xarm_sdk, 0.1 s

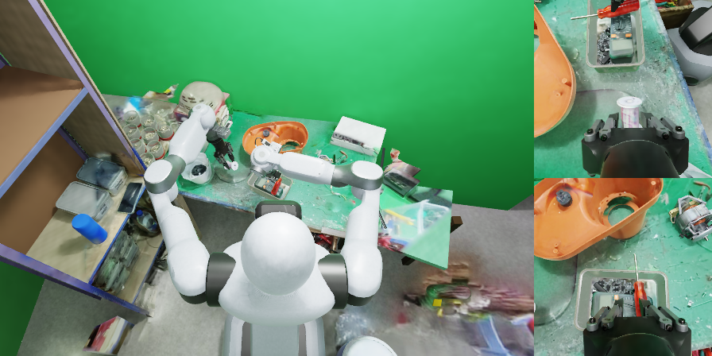R 530 5 114, 30 -14 -95, -44 -90 -1, 27. L 611 202 97, -15 -28 -95, -88 48 0, 39. Camera -199 14 1310, 52 1 -85, 1 -100 -1
right.set_servo_cartesian([529.9, 5.2, 114.5, -179.6, -19.0, -26.2])
right.set_gripper_position(254)
left.set_servo_cartesian([611.4, 202.2, 96.8, -179.9, -18.3, -118.6])
left.set_gripper_position(368)

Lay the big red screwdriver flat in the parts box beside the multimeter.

right.set_servo_cartesian([514.5, 5.3, 118.9, -179.2, -21.5, -24.1])
right.set_gripper_position(395)
left.set_servo_cartesian([611.4, 202.1, 96.8, -179.9, -18.2, -118.7])
left.set_gripper_position(0)
